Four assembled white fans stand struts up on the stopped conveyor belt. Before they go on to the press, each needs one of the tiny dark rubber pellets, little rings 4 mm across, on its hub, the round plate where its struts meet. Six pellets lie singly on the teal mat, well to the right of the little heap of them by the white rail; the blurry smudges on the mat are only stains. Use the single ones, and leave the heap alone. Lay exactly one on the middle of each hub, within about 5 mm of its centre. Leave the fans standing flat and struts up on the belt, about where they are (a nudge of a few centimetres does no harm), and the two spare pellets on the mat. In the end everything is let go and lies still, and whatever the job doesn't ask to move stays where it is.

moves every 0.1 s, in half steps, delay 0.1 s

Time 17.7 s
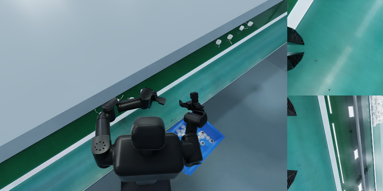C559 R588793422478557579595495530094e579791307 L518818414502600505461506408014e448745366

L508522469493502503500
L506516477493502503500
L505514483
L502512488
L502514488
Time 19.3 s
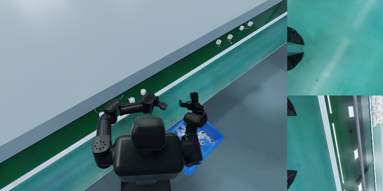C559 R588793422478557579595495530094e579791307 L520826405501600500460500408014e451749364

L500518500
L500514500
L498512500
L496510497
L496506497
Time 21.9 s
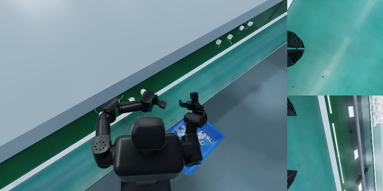C559 R588793422478557579595495530094e579791307 L516819407500600499462499408002e447746365

L443464547502490498498
L440480540500492500498
L460484529500494500498
L460490529500492498498
L451494534500492498498
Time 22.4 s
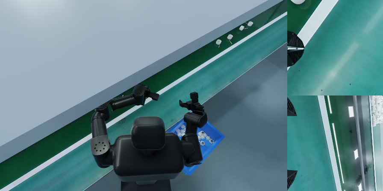C559 R588793422478557579595495530094e579791307 L503812417500600500469500405002e438741366

L433496545500490500498
L458496531500494500498e482484501
L460500531500492498498e484486501
L451504536502494500498
L443506537502492500498
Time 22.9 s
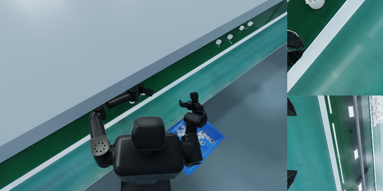C559 R588793422478557579595495530094e579791307 L491812426501600500475500403002e434739366

L456506529500492500498
L467506525500494498498
L472506521
L477506516500496500498
L482506511
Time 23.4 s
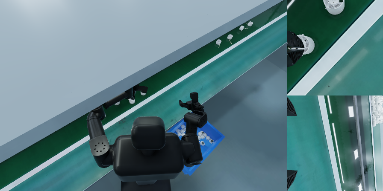C559 R588793422478557579595495530094e579791307 L481814432500600501479501402002e431738365

L486504510
L488504508
L488506508
L491506506498498498498
L491504505
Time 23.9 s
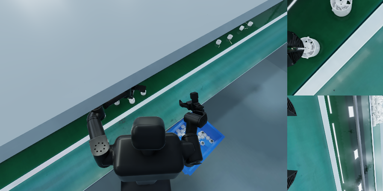C559 R588793422478557579595495530094e579791307 L478815434500600501480501402002e431739365

L491504506
L495502503
hold
hold
hold
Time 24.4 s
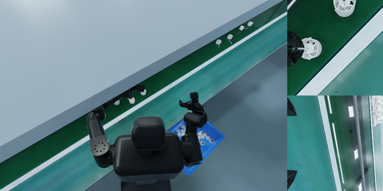C559 R588793422478557579595495530094e579791307 L477815435500600500481500402002e431739365

L504504501
L508510499
L509508497
L511508498
L511510498
L509508497
L506510499
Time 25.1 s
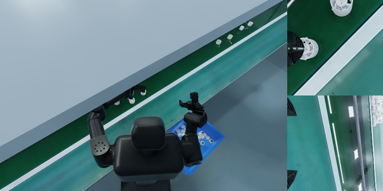C559 R588793422478557579595495530094e579791307 L479817435501600500481500402002e432740365

L506512499
L507510497
L504508499
L504510501
L502512498
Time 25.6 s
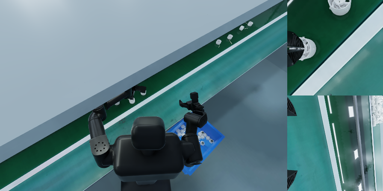C559 R588793422478557579595495530094e579791307 L480819435501600500481501402002e433741365

L502510498
L502506500
hold
hold
hold
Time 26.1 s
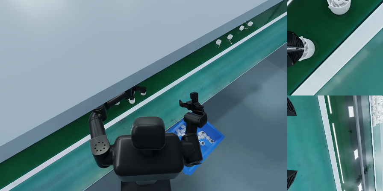C559 R588793422478557579595495530094e579791307 L480821435501600500481500402002e434741365

L502502498502500500514
L500500498500500500513
L499486496500500500511
L499472496500500500505
L512456468
L521446439
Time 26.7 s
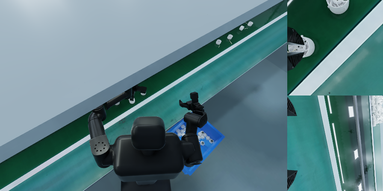C559 R588793422478557579595495530094e579791307 L481818433501600500481500402014e432741365

L527468428
L527494430
L522510435
L519522438
L516528446
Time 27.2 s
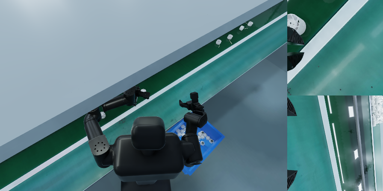C559 R588793422478557579595495530094e579791307 L487813416501600501481501402014e425741362

L512528455
L508526469
L506524477
L504524478
L503520484
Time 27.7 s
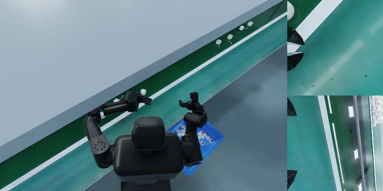C559 R588793422478557579595495530094e579791307 L490820408501600501481501402014e425745361

L502516488
L501514492
L501514494
L501514492
L501510494
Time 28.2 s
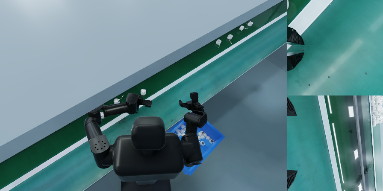C559 R588793422478557579595495530094e579791307 L490824405501600501481501402014e425747360

L503508496
L503508496
L502506498
hold
hold
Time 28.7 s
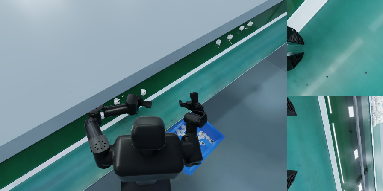C559 R588793422478557579595495530094e579791307 L490826404501600501481501402014e425749359

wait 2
L500504500
L498512498
L498518498
L498520498
L500514498
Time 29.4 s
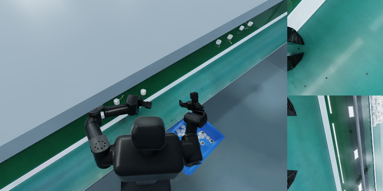C559 R588793422478557579595495530094e579791307 L490828405501600501481501402015e425750359

L500508498
L499504496
L499500496
L499500496498500502484
L499500496498500502484
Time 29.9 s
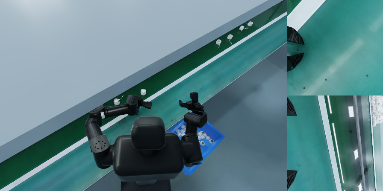C559 R588793422478557579595495530094e579791307 L490828405501600501481501402013e426750359

L498500498500500500490
hold
hold
L498504500
L498508500
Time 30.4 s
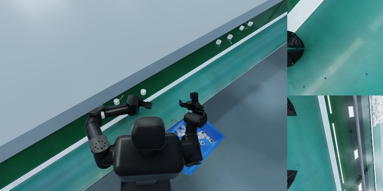C559 R588793422478557579595495530094e579791307 L491828404501600501480501402002e426750359

L498506500
L500500500
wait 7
L496480501
L493460503
L472436521502496498498
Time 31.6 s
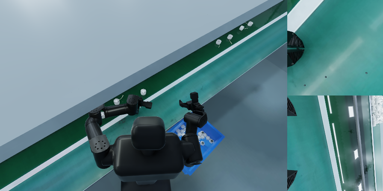C559 R588793422478557579595495530094e579791307 L490826404501600500481500402002e425749359

L451426534502490498498
L440440542504488499498
L442458540504490499498
L445472533502490500498
L443478537502490500498
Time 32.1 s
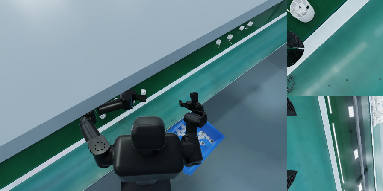C559 R588793422478557579595495530094e579791307 L478814411501600501488501401002e417741358

L438484538500492500498
L439488536500490500498
L441490536502490498498
L438494538502490498498
L439496536502490500498
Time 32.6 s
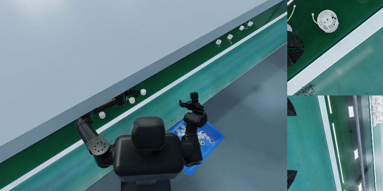C559 R588793422478557579595495530094e579791307 L464812419501600501495501400002e412739356

L443502535502490500498
L445502535502492500498
L452502528500492500498
L462504522500494500498
L468504521502496498498
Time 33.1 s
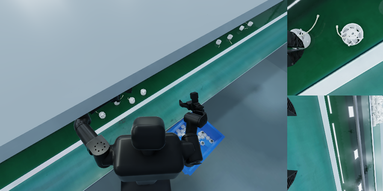C559 R588793422478557579595495530094e579791307 L451813426500600500502500400002e410738355

L473502517502496498498
L478502512
L484502511
L484502509500498500498
L484502509
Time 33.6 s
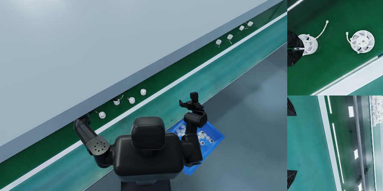C559 R588793422478557579595495530094e579791307 L445815429500600501504501400002e409738355

L486502508
L495500505
L495502505
L495502507
L497500506
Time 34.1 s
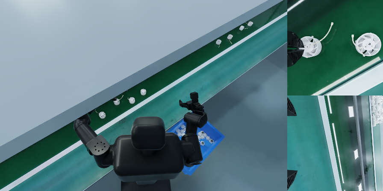C559 R588793422478557579595495530094e579791307 L442816431500600500505500400002e409738355

L501498504
L502498502
L502498502
L502498502
L502496502
L502496502
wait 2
L506502503
L509508504
L508506501
L506508499
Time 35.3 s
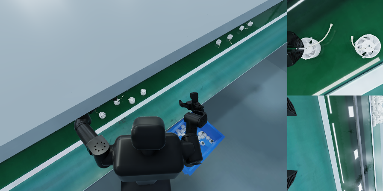C559 R588793422478557579595495530094e579791307 L443816431501600501505501400002e410739355

L506510501
L506508501
L506508501
L506512501
L506510501
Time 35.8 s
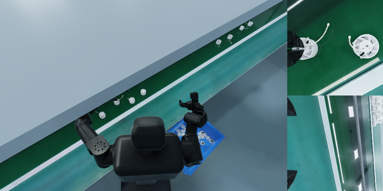C559 R588793422478557579595495530094e579791307 L445818432501600501505501400002e411740355

L502508500
L502510500
L502512498
L500510498
L500506500
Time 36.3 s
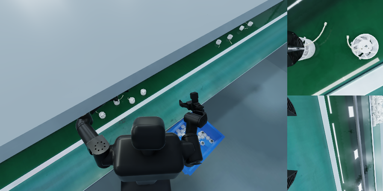C559 R588793422478557579595495530094e579791307 L445820432501600501505501400002e412741356

hold
hold
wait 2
L500502500500498500514
L500500500500498500513
L505486495500500500511
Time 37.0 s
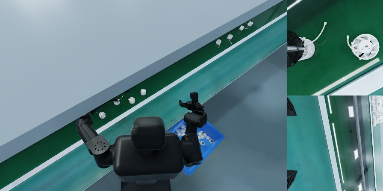C559 R588793422478557579595495530094e579791307 L445821432501600501505501400007e412741356

L510470490500500500505
L523464476502504500500
L535466462502508500500
L547470452500510500500
L530480469500506500500
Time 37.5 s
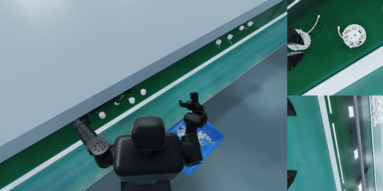C559 R588793422478557579595495530094e579791307 L452815425501600501502501400014e409739354

L530488469500508500500
L536492456500508500500
L550492448500512500500
L531496465500508500500
L531502463500508500500
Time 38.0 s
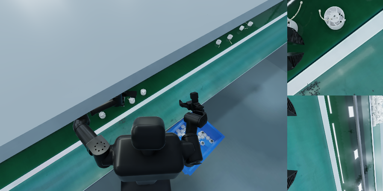C559 R588793422478557579595495530094e579791307 L462812415501600501494501400014e408739354

L539504454500508500500
L549506444500512500500
L535504464500508500500
L535508464500508500500
L542512457500510500500
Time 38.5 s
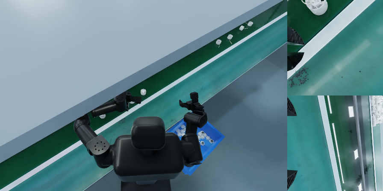C559 R588793422478557579595495530094e579791307 L471813405501600501488501401014e409741354

L553516444500512500500
L533510463500508500500
L533516463500508500500
L538520460500508500500
L541522452498510500500
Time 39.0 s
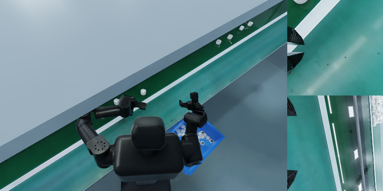C559 R588793422478557579595495530094e579791307 L480816395501600502480502402014e412743355

L530522467500508500500
L525522474500506500500
L520520477500504500500
L515514482500504500500
L511512486
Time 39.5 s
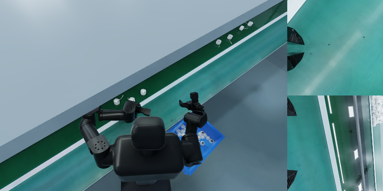C559 R588793422478557579595495530094e579791307 L487821388501600501475502403014e417747356

L508512489
L508512491
L508510491
L507508493
L505508495e507516495
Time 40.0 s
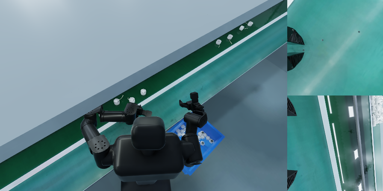C559 R588793422478557579595495530094e579791307 L490824385501600501474501404014e418749356

L503508496e505518493
L503506496
hold
hold
hold
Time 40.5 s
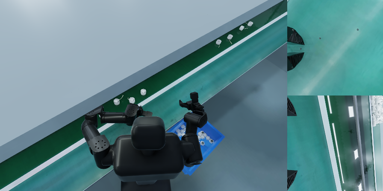C559 R588793422478557579595495530094e579791307 L490826385501600501474501404014e419752355

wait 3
L500506498
L500514498
L500518498
L498518498
L498514498
L498512500
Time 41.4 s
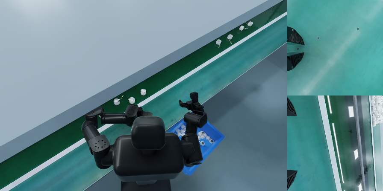C559 R588793422478557579595495530094e579791307 L491828385501600502474502404015e419753354

L498510498
L497504495
L495500493498500502484
L495498493498500502484
L496500497500500502490
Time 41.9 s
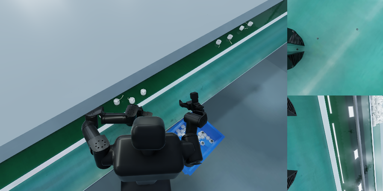C559 R588793422478557579595495530094e579791307 L491828385502600501474502404010e419753354

Le501510494
Le501510494
L500506498
L500506500
L500506500
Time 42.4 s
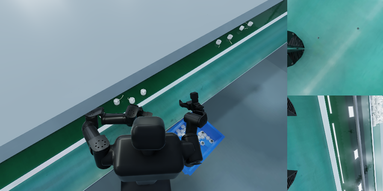C559 R588793422478557579595495530094e579791307 L490828385501600501474502404002e419754354

L500500500
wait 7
L494478501
L487456502
L455438514502490498498
L424430519502480498498
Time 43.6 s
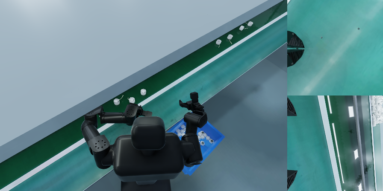C559 R588793422478557579595495530094e579791307 L488823384500600500475500403002e417751354

L417448520502478498498
L430466518502482498498
L432478514502484500498
L457486511502490500498
L455490510500488500498
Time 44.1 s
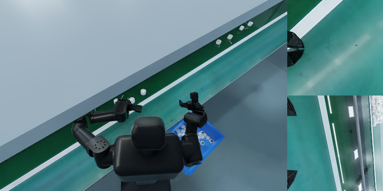C559 R588793422478557579595495530094e579791307 L470813388500600501490501400002e404745348

L439488511500486500498
L424488515502482500498
L454494508502488498498
L456496508500490498498
L439498510500486500498e469482470
